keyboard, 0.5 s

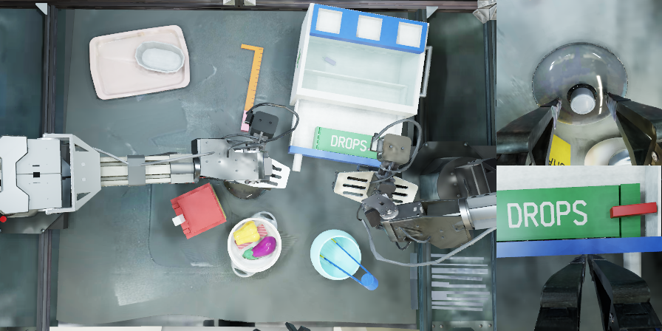R 261 778 36, 7 88 46, 98 1 -17, 0. L 21 828 27, 0 100 0, 97 0 -26, 45. Camera 861, 3 100 6, 100 -3 0

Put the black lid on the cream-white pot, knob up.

R> d10 w62 L> d1 r5 l1
